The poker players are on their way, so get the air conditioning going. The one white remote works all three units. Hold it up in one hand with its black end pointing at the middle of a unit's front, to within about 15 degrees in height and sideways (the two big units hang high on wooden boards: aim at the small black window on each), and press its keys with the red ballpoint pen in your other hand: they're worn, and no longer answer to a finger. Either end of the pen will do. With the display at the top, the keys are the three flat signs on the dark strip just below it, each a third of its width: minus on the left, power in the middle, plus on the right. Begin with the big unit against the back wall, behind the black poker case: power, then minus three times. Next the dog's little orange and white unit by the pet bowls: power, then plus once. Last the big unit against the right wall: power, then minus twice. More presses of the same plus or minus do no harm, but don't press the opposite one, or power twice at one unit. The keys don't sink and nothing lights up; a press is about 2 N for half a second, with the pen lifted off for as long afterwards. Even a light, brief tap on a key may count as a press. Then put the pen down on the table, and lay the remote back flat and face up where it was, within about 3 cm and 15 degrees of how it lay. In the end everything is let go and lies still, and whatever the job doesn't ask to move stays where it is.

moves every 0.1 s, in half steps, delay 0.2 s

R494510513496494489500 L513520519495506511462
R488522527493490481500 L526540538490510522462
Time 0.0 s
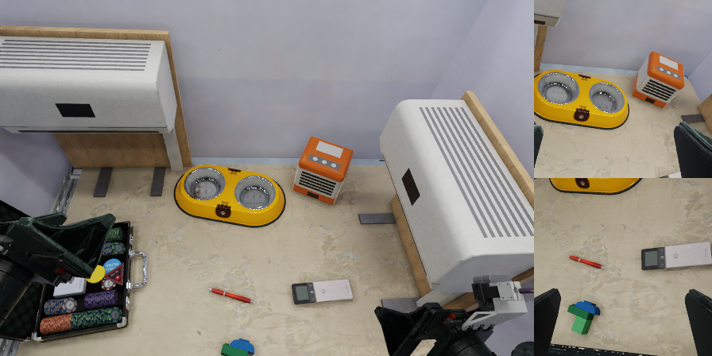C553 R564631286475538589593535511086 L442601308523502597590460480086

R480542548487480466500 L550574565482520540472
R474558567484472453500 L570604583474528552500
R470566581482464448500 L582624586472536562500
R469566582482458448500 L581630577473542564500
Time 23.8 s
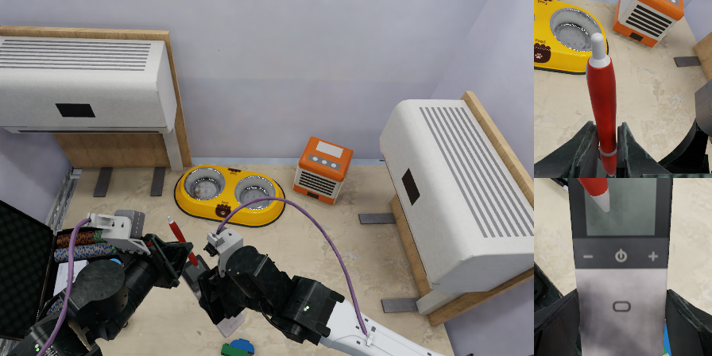C553 R485672305430560539566532569055 L471645322537521591585454476011

R618560492450558495490 L663536542464564482491
R615568484447560496490 L663538518464564482491
R613574484445560495490 L662536506463564481491
R613578479445564495490 L663542489461564484491
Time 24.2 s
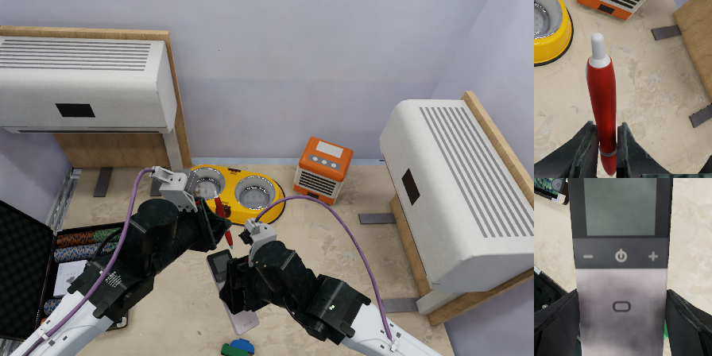C553 R497673307436562545577545546055 L491653336555535576579449467011

R613576479448566494490 L664550474460566486491
R609576473447566496490 L659558452458568487491
R610578471449568496490 L652562438457568489491
R601576472452564495490 L625556425460562491491
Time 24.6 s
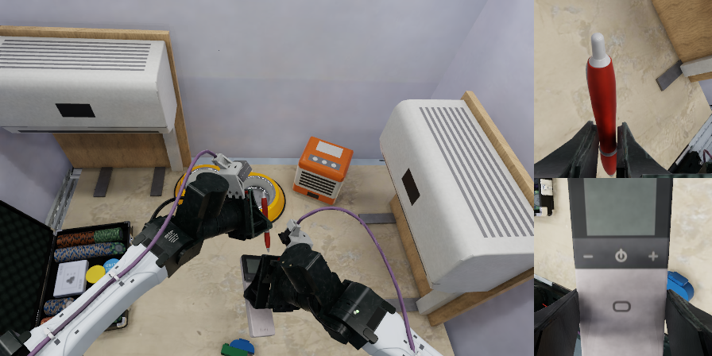C553 R510677306446569548583555513055 L514663340573545552567440457011

R593576470455558493490 L604548418464558492491
R575568471462546491490 L567532421470546493491
R563564474467538489490 L547514431477538492491
R548558476475526488490 L524496452486526492491
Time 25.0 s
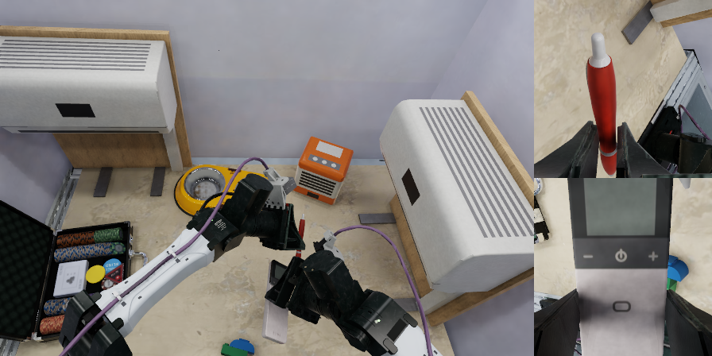C553 R522682304457576550578559478055 L535677332584552518554430452011

R539552478480516486490 L515486467491518491491
R535550481483510485490 L509482480495512491491
R532548482483508484490 L507484484494510493491
R532548482485508484490 L507486485494508493491
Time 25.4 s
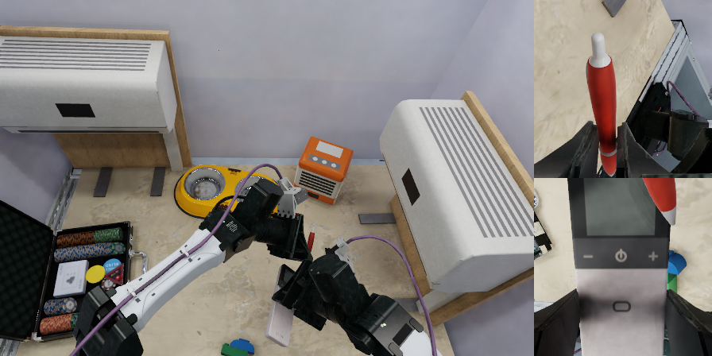C553 R524683303460577549575559470055 L537678328585552510550428452011

R531548481485506484490 L507486485496508494491
R527542484487506485490 L506490487496508494491
R520526489490504489490 L506492492497504497491
R511512496495502496490 L504494495
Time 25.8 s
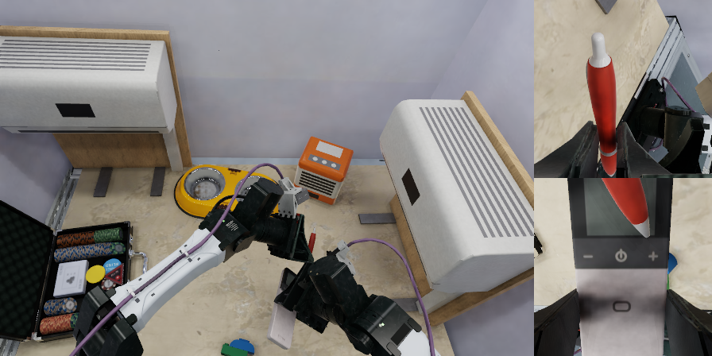C553 R527688301464581546577554465055 L538677327586550507547426451011

R504504500
R500502500
hold
hold
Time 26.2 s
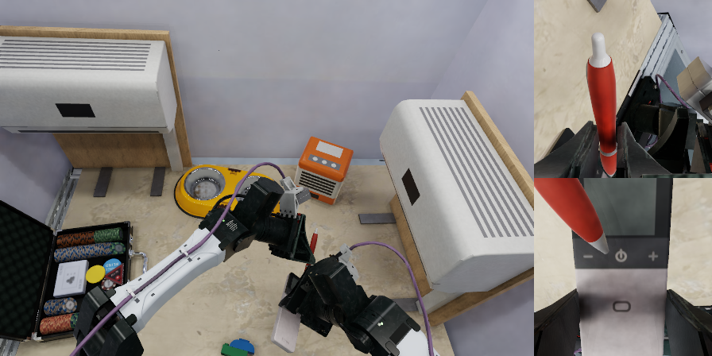C553 R529689301467583545577551462055 L538676326587549506545426451011

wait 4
R496498500
R496498500
R496498500
R490494507503502503490 L495510498498500504491
R488488512503506508490 L487518494496500509491
R488488512503506508490 L485520493496500509491
R490490513504506506490 L486522496498500510491
R491492509503502503490 L481530498500498515491
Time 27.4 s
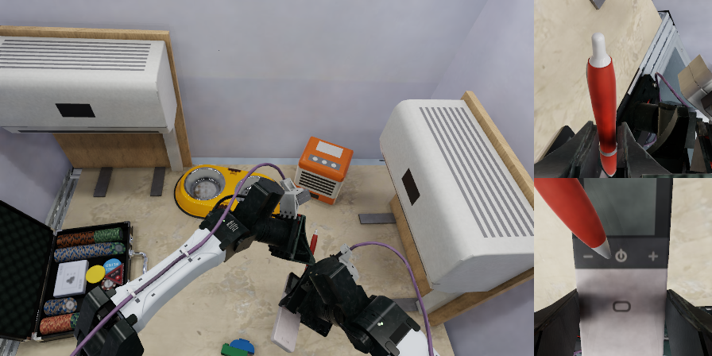C553 R529689301467583546576552462055 L538677325586551505547425453011

R494494508 L471540500503498521491
R496494509503502503490 L467544500504498524491
R495494511505504502490 L466544502506498525491
R497492512505504502490 L472536503506498520491
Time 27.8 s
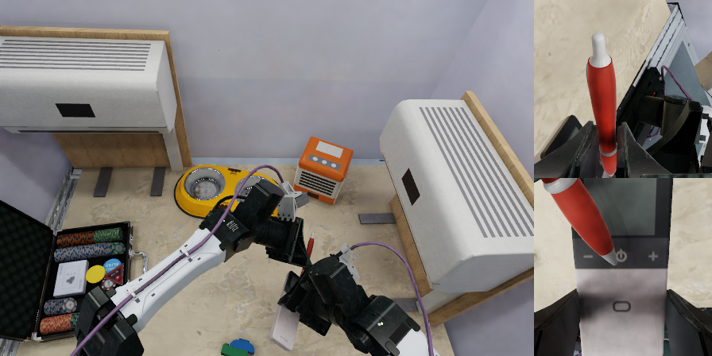C553 R528688302466582546576553461055 L536679324583555505551427454011

R497494512504504500490 L479528503504500515491
R501496512 L484520501504500511491
R502496510 L484520501504500511491
R502494510 L486518502505500509491
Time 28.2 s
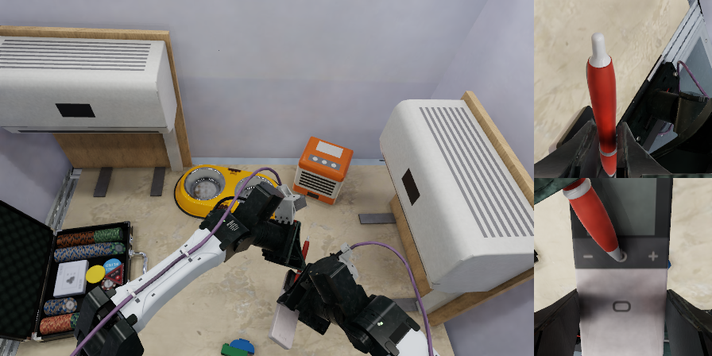C553 R528688302466581547575554461055 L534682324580560505555430454011

R502494510504502500490 L486518502505502509491
R502494505 L507492503503502493491
R500496500502500501490 L526466505501504478491
R486484507504504511490 L527466508501502478491
R475472517503510521490 L524468509503502479491
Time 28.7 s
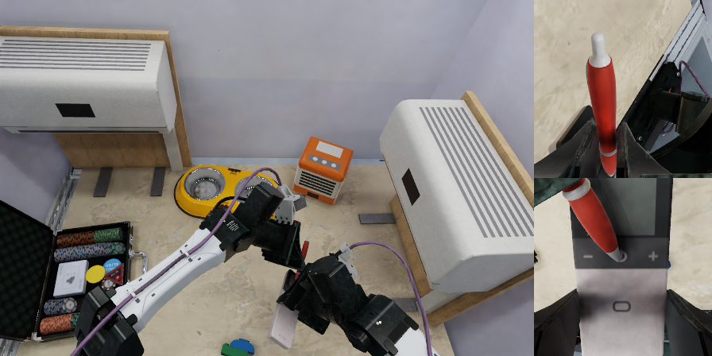C553 R528688302466582547575554461055 L534682324580560506555431454011

R475474515503508521490 L519476507502500486491
R481480509501504516490 L514484504501500489491
R487486500499500511490 L502498501501500498491
R491492496499498506490 L491512500500500504491
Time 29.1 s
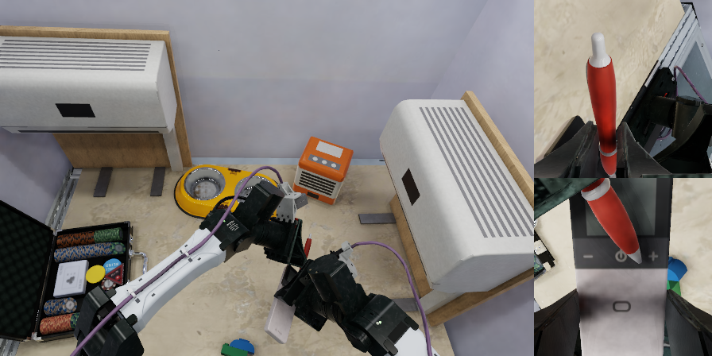C553 R525686305463578551570559459055 L535681325582557507553430453011

R494494495 L485520500499498511491
R495494496 L478528499501498516491
R498494499501500503490 L482522501501498512491
R499494502 L484520501502498510491
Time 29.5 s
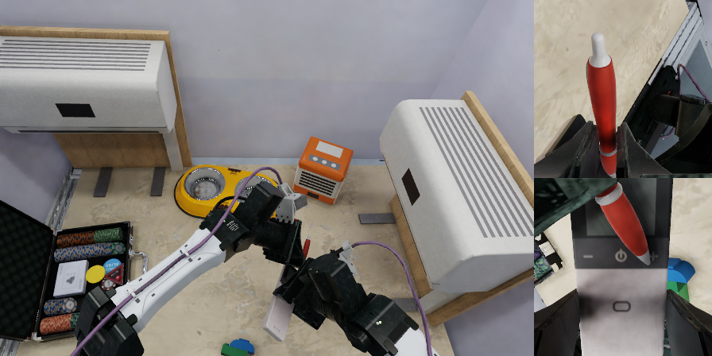C553 R525686305462578550569560459055 L534682325580559506555431453011

R501496503 L486518502502500510491
R502496505 L487518500502500510491
R503494503 L486516502502500510491
R502494505 L486516502502500510491
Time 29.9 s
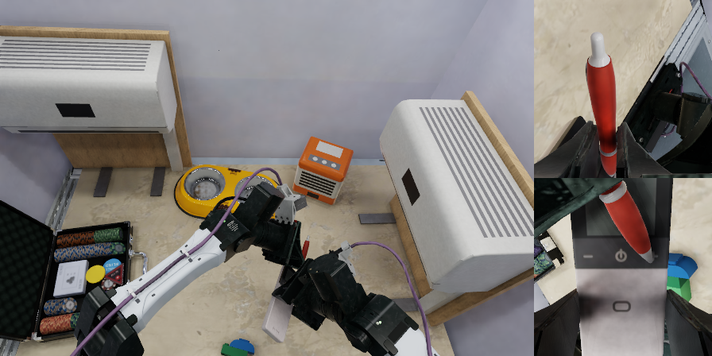C553 R524686305461578550568560459055 L534682325580560506555431453011

R502496501 L507490503501500494491
R499496497500500500490 L530466503497502477491
R501496498 L530466503497502477491
R502496501 L529468504497502477490
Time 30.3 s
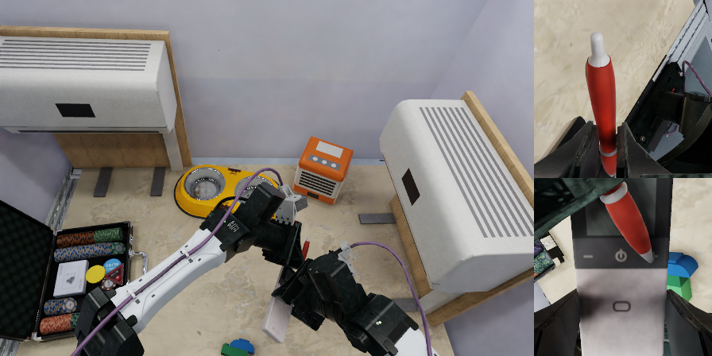C553 R524686304461578549568560459055 L534682324579560506556432452011

R502496501 L525470503497502479491
L524472500496502480491
R501496498 L522474499496502480491
R501496498 L522474499496502480491
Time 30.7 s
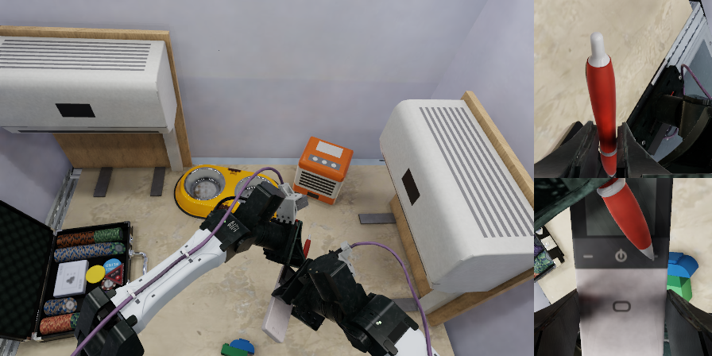C553 R524686305461578549568560459055 L535681325580559507555432451011

L520476500495502482490
L517476501498502486491
L512478503501502489491
L506486505503500493491
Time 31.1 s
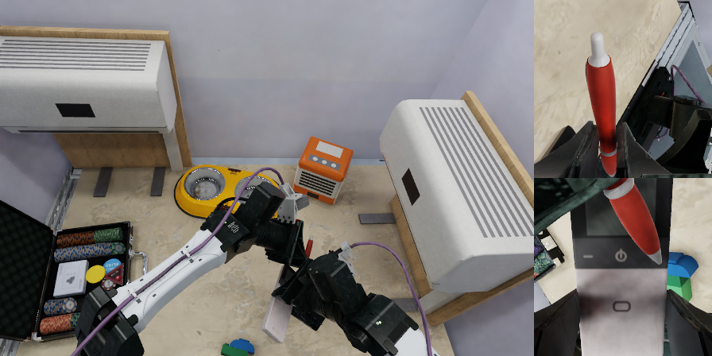C553 R524686305461578549568560459055 L537680324583555505551427453011

L502492505
L500496504
L497500503
L495502502
